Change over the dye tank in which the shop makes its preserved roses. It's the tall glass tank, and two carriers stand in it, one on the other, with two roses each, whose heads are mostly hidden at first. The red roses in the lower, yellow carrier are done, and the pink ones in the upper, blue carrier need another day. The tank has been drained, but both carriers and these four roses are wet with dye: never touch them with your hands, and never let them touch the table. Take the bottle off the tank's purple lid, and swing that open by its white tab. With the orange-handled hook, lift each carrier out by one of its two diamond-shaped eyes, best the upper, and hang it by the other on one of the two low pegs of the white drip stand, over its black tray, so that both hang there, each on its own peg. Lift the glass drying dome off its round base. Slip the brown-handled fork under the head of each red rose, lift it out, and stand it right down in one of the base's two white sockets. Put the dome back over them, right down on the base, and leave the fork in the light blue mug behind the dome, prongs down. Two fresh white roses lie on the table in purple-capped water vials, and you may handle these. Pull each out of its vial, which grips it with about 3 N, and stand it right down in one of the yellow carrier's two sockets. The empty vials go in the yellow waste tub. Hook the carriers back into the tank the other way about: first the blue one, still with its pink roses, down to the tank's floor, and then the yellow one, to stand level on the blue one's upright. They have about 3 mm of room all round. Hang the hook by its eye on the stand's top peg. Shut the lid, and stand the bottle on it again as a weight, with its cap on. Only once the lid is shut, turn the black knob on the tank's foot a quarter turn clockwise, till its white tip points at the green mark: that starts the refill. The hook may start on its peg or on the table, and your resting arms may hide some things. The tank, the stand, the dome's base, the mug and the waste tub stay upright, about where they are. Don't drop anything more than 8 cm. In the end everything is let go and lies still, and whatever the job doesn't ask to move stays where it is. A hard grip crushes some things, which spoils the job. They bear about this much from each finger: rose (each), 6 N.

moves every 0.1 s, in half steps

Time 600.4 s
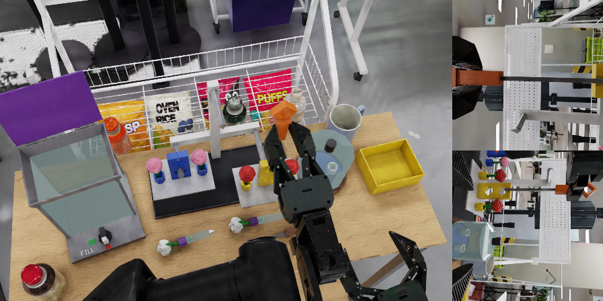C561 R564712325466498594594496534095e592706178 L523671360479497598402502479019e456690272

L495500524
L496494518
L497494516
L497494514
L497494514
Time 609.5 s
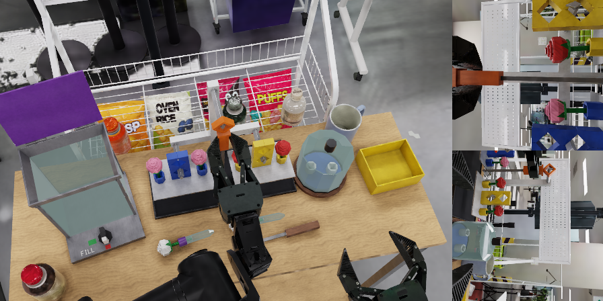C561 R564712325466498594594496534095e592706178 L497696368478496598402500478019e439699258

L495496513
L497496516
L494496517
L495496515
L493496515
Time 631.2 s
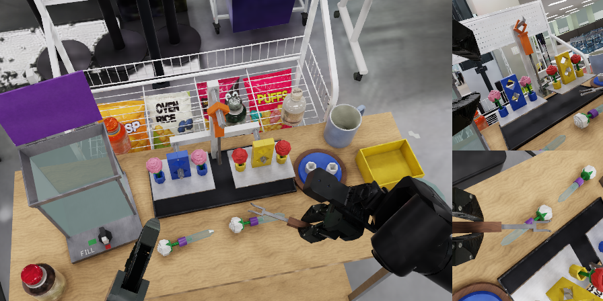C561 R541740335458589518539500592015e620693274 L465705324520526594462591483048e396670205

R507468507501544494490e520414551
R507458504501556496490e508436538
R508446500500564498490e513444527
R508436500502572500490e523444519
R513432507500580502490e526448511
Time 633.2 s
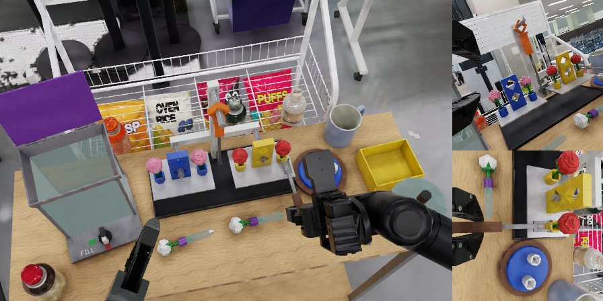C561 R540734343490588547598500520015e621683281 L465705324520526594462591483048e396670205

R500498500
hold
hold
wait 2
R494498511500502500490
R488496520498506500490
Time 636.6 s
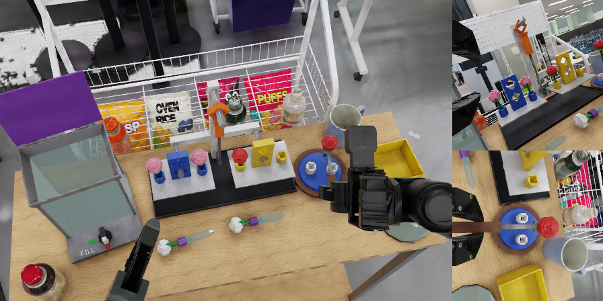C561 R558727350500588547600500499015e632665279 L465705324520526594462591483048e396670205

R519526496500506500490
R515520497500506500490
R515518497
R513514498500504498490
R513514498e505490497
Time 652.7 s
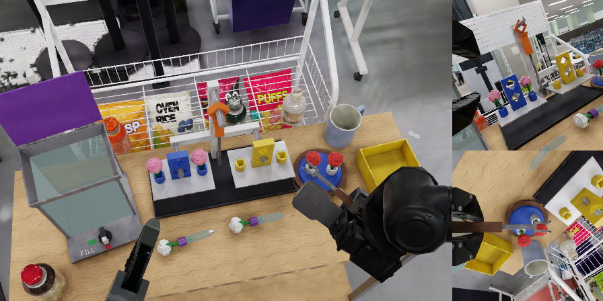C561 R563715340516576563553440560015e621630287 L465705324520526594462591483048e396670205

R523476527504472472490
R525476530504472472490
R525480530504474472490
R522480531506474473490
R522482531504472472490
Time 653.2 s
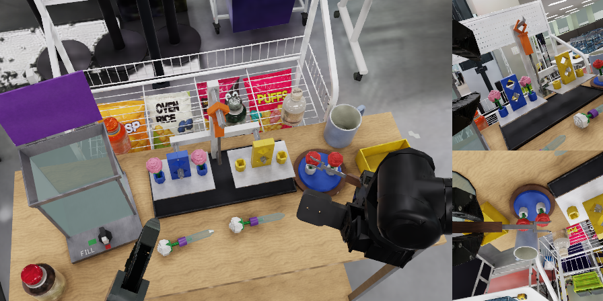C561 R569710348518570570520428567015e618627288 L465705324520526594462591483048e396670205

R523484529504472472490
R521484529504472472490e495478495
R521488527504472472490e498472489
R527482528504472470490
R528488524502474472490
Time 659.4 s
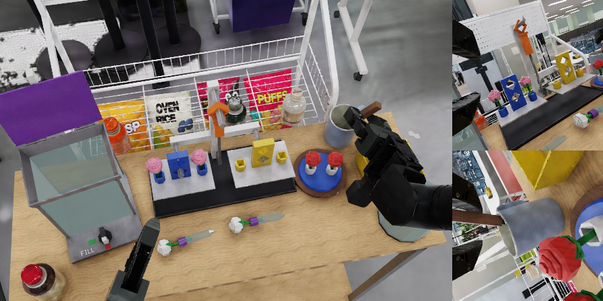C561 R580727402498547588408465516040e612636294 L465705324520526594462591483048e396670205

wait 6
R504484472
R503466444
R509462435500500498513
R513468435499496494513
R520478443497498493510e545476462
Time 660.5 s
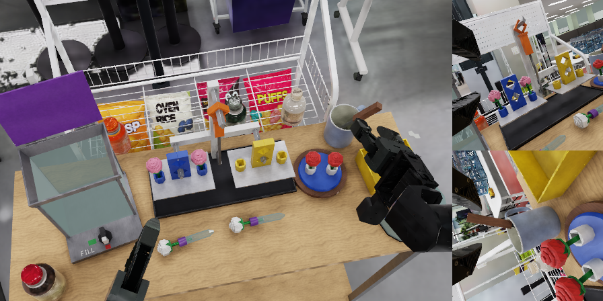C561 R582720388497547588407467515050e618628288 L465705324520526594462591483048e396670205

R526480444498498491500e552482457
R529484439496496491500
R530484435494494491500
R521488457497496493500
R523488456498498491500e560512447
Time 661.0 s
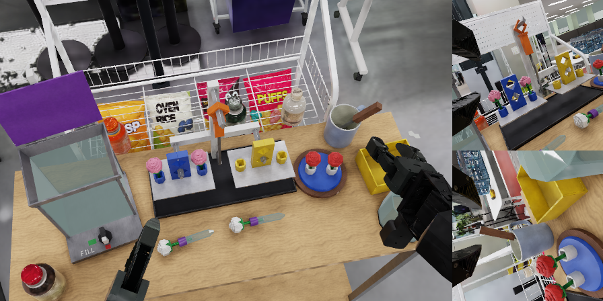C561 R587716375497550586404475511052e629625277 L465705324520526594462591483048e396670205

R528484444496496489500e615564397
R535482438495498493500
R520480463
R515478464501498496500e551724361
R525478450500494490500e529716357
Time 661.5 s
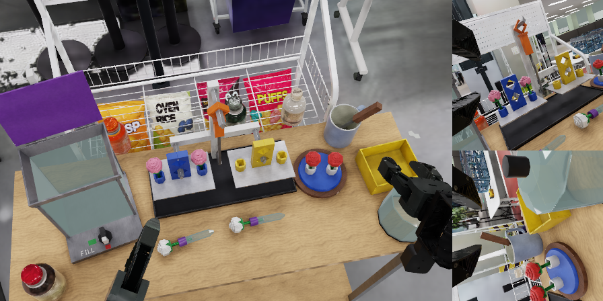C561 R591714363497553584402482508052e651649252 L465705324520526594462591483048e396670205

R548472434500498488500e508672361
R552472454502502490500e498586410
R537486461500500492500
R527498446498494489500
R529504441496494489500
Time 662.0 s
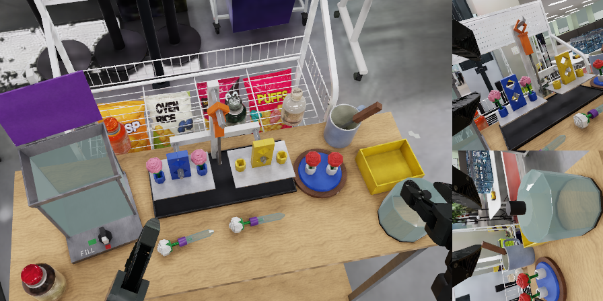C561 R600712347498555583400492503052e651674227 L465705324520526594462591483048e396670205

R517500467497498493500e497502463
R513508478499498494500
R513518474499498494500
R514522472
R510516480499498496500
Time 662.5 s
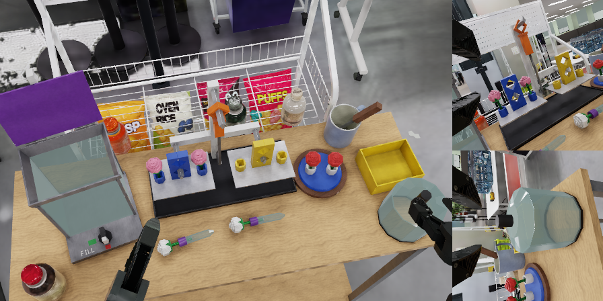C561 R603715341500556583400497502052e650676218 L465705324520526594462591483048e396670205

R509514484e500492482
R507510485498498498500
R507510487
R508508489499500496500
R506510489
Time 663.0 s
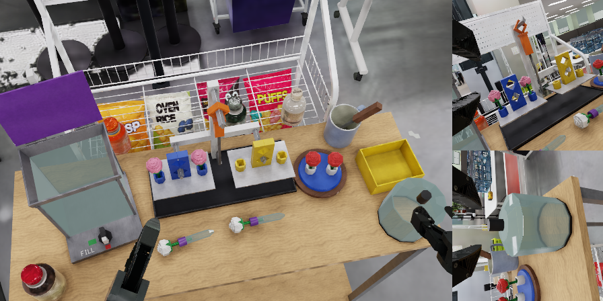C561 R604717337500557582400499500052e649675214 L465705324520526594462591483048e396670205

R506508489
R504506493
R503502496
hold
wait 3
R502512519500498498500
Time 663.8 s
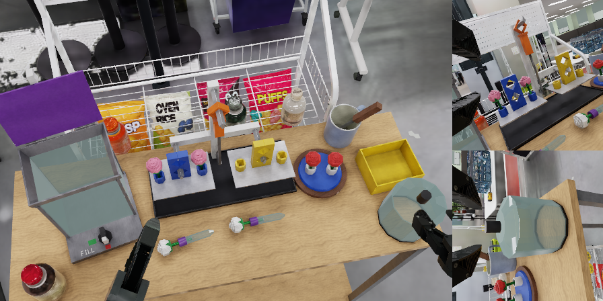C561 R605719337500557582400500500052e649675213 L465705324520526594462591483048e396670205

R501522533
R501524535
R500514518
R501510516
R500510518e507484526
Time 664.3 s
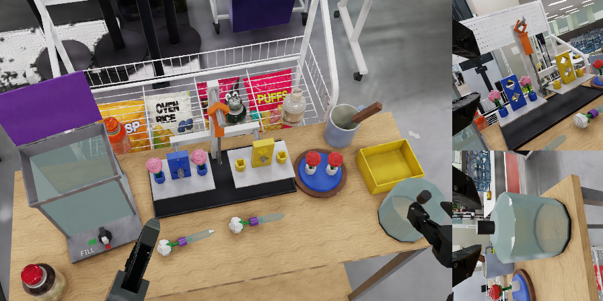C561 R605723343500557582400501499052e651674219 L465705324520526594462591483048e396670205

R500510518e507482526
R500514512
R500512512
R501508515
R501506515
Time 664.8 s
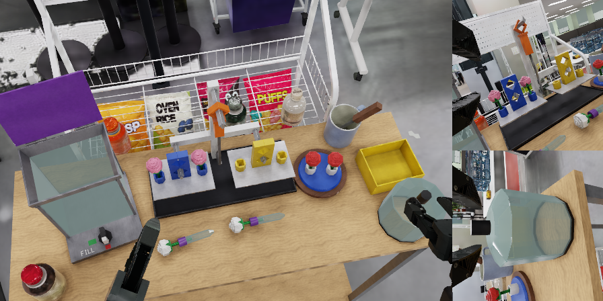C561 R605725346500557582400501499052e652672224 L465705324520526594462591483048e396670205

R500506512
R499502506498500500460
R502500502498500500460
R504498503500500498466
R502498502500500500484
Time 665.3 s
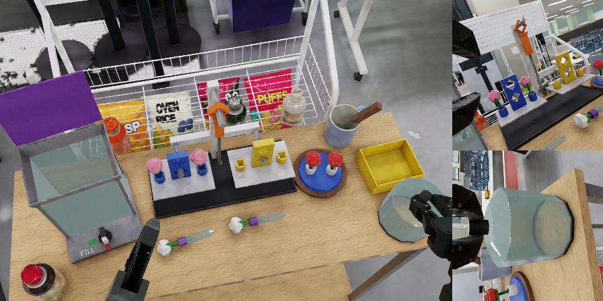C561 R605726347500558581400501499021e652671225 L465705324520526594462591483048e396670205

R502498502500500500489
R502498502500500500489
R502498502502500500489
hold
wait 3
R500456502
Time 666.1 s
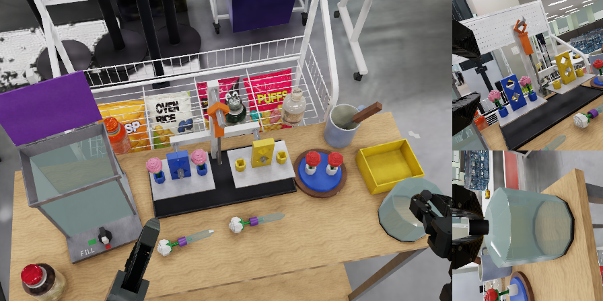C561 R606726347500559581400500499021e652670226 L465705324520526594462591483048e396670205

R498412502
R480386516
R467390524e511452547
R443410531e509432573
R429424538
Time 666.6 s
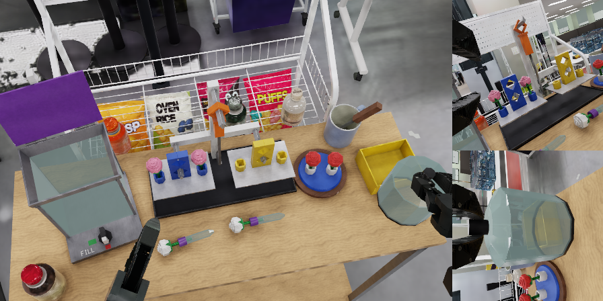C561 R597704351500558581400500500021e653661236 L465705324520526594462591483048e396670205

R429448537
R437462538
R446474534
R445482538
R444488542
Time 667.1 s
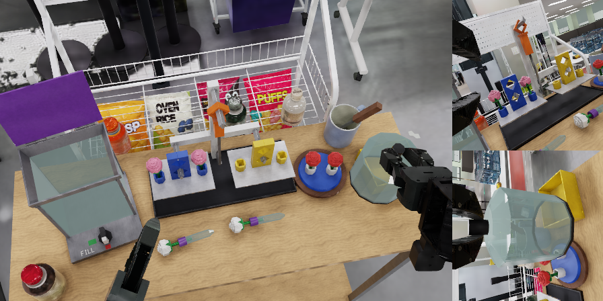C561 R581697360499558582400500499021e649646256 L465705324520526594462591483048e396670205

R445494540
R445498540
R444498544
R446498542
R468494528e472494537
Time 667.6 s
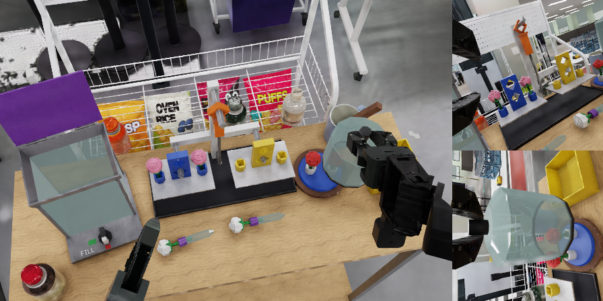C561 R568697369499558581400500499021e639636272 L465705324520526594462591483048e396670205

R475496523e478502528
R472496525
R469492522
R476492519
R480494516
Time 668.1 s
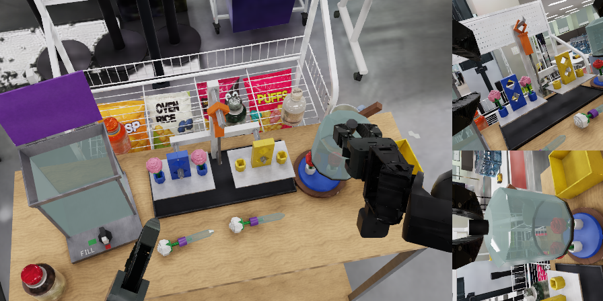C561 R562698374500558581400501499021e633636278 L465705324520526594462591483048e396670205

R483492513
R485492513
R485492513
R485492513
R485492511
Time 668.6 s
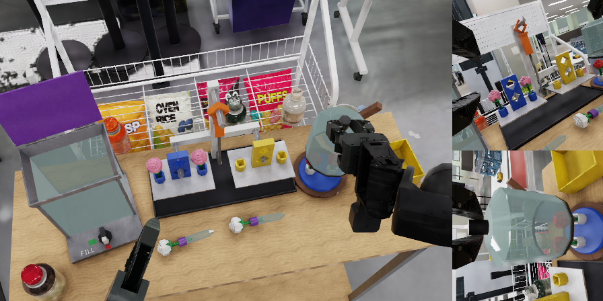C561 R559698376500558581400501499021e630635281 L465705324520526594462591483048e396670205

R490492508
R493492505
R495492503
R495492503
R495492503
R495492503
R495492503
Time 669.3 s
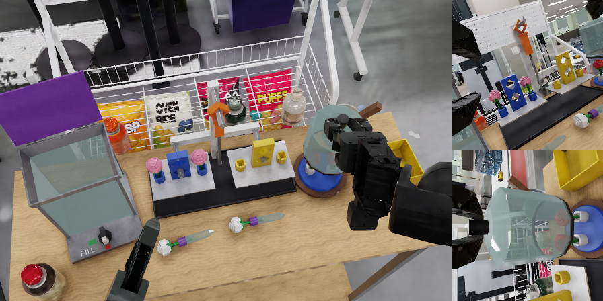C561 R559698377500558582400501499021e630635282 L465705324520526594462591483048e396670205

R498494502
hold
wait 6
R500516498498500500490
R499534496
R501562494
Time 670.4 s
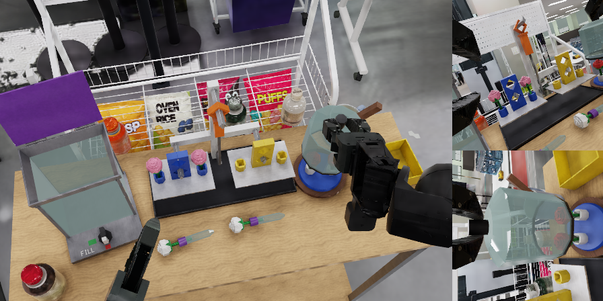C561 R558700377499557582400500499021e629636282 L465705324520526594462591483048e396670205

R501580494
R503562495494500499490
R503554496
R504550501
R503558495
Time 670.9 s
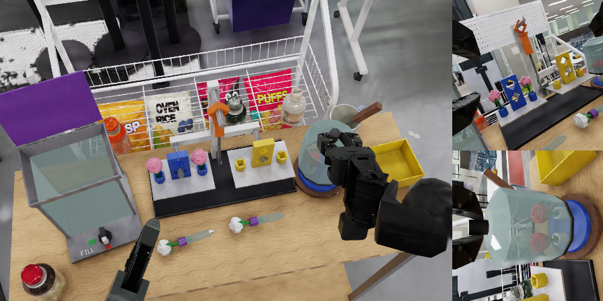C561 R558713377499558581400500499021e627641285 L465705324520526594462591483048e396670205

R505548495e499530506
R503528496e500522502
R504522499
R504520501
R502524498
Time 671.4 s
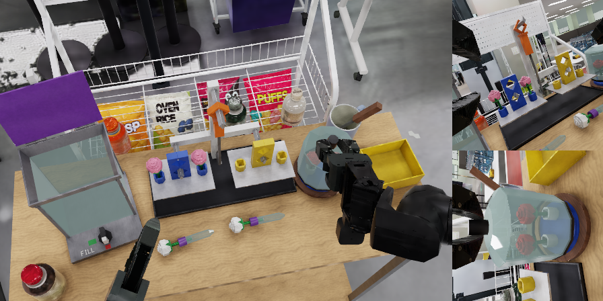C561 R558719377499559581400500499022e627645286 L465705324520526594462591483048e396670205

R501524496
R503520496
R502518498
R502520498
R503522496
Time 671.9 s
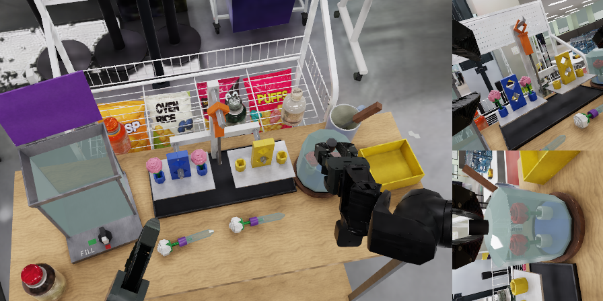C561 R558723377499559581400500499022e626646287 L465705324520526594462591483048e396670205

R503516496
R502510498
R502508498
R503508496
R501508496
R503508496
R501508496
R501508496
R501506496
R503506496
R502506498
R502506498
R500506498500500498532
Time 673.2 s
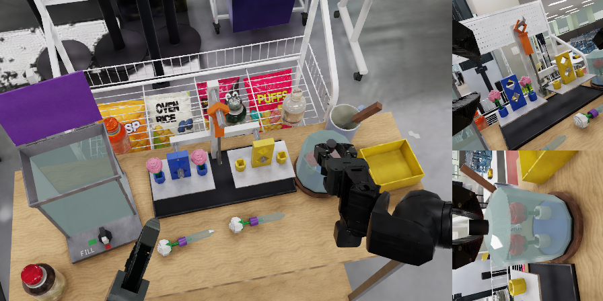C561 R558723377499558581400500499024e626646287 L465705324520526594462591483048e396670205

R500506498500500498532
R502502498498500500526
R502496500500500500511
R501494504
R500496502
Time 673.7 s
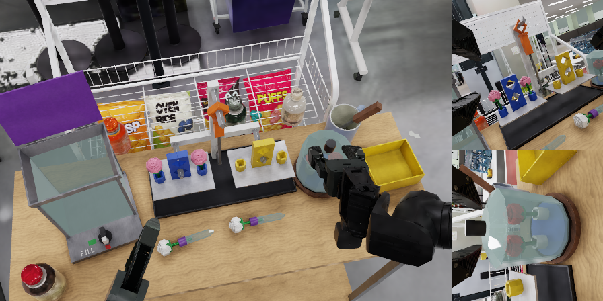C561 R558724376500559581400501499052e626646287 L465705324520526594462591483048e396670205

hold
hold
R497482475 L503500496496500491500
R496466450498502502500 L505502495491498482500
R492458441 L505496495492496478500
R474470446490506508481 L508498491491496474500
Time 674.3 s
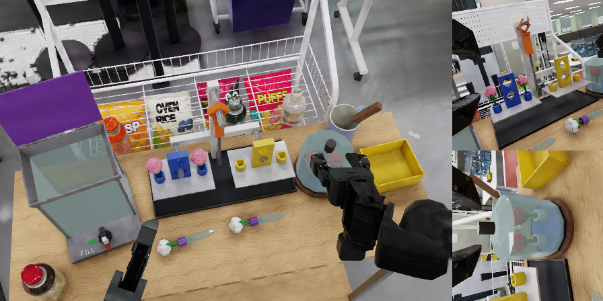C561 R558719367501561579400500502050e629645284 L466706323522529593475594476048e396668205

R459482449481512514481 L508498489488496469500
R443488462478514518485 L508498489486496467500
R437496469478518520493 L508494491486496467500
R437502471476520519500e461514531 L510496492488498467500
R439506469474520519500e462518527 L510494492488498469500
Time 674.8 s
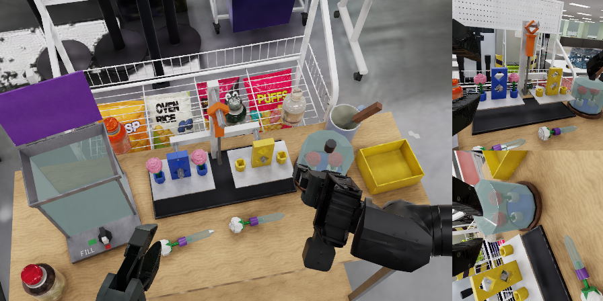C561 R544718357502577563403486520033e622644290 L468707320528534590506593463048e394660204

R439504471474520519500 L506496491486496469500
R439504471474520519500 L506492493488496467500
R441502471476520519500 L503496495488496469500
R441504471474520519500 L501498496488496469500
R439506471473520521500 L503496496488494469500
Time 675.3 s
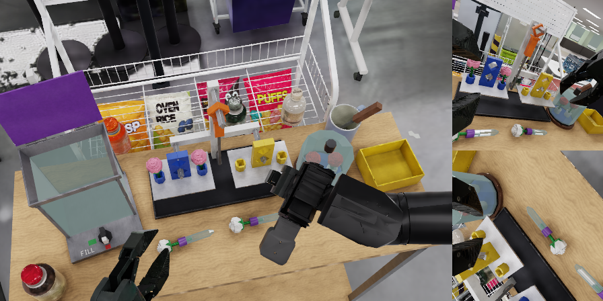C561 R529719348497591542412477542033e611648296 L470706317536536586535581452048e394650203

R440506473475520521500 L501500496486494469500
R442512474474520519500 L503500495486496467500
R442516476474520519500 L499502494488494469500
R443520478473522521500e467546510 L501502494486494469500
R445524481473522521500e470550508 L504502493486496467500
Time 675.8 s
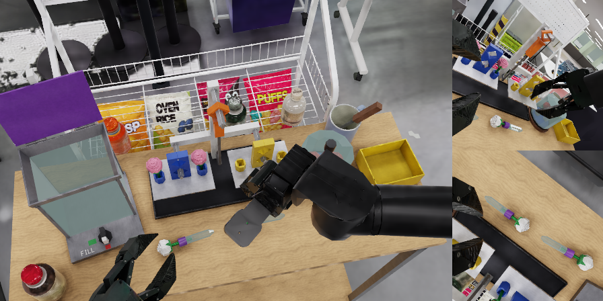C561 R514723341486597520427476564033e603655299 L472706315543534583559559445048e394646202

R447532479471520521500 L501502494486496467500
R446532483472520519500 L500506492484494468500
R450536486472522519500 L502506492486494469500
R449540488473522521500 L504506491486496467500
R453544490474522519500 L499508494490498480500
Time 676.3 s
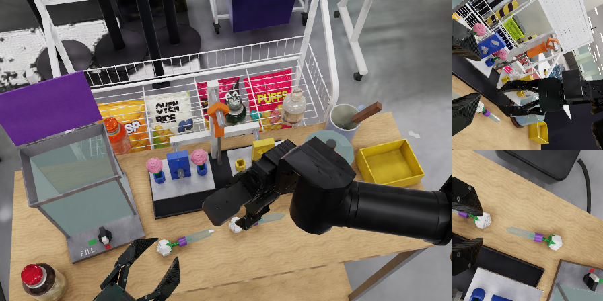C561 R502731337472596502443482580033e596665299 L473706313550531581574534442048e394646201

R453546490472522519500 L496506499
R457544491474520519500
R467538493478518516500
R471530494483514513500
R480516496491508506500
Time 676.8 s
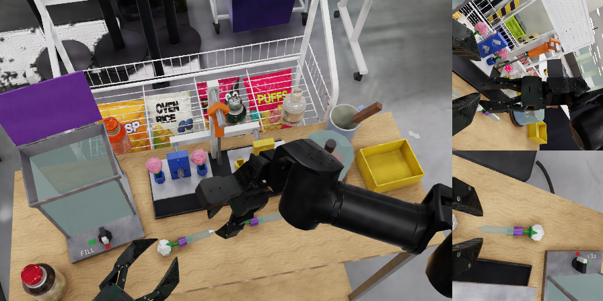C561 R492741335457589487459493591033e590676297 L473707313550531581575532442048e394646201

R486514497493506505500
R482514496491506506500
R484518497491506506500
R486514497493506507500
R488510498495504505500
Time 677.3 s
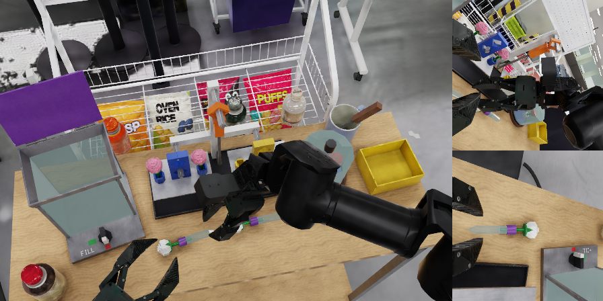C561 R489744334452586484464498593033e588679296 L473707313550531581575531442048e394646201

R488510498495504505500
R486510497493504505500
R488510498495504505500
R492506498
R498504498
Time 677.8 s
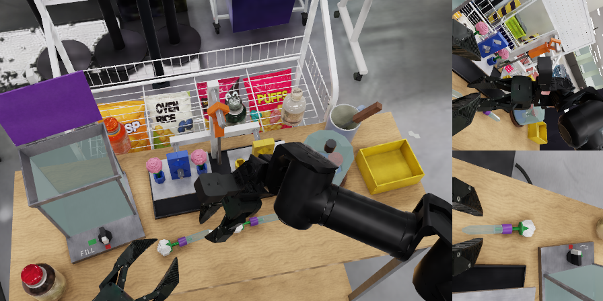C561 R487746334449584482467500594033e587682295 L473707313550531581575531442048e394646201

R498500500
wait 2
R488518498
R478532496
R477538491
R489524496
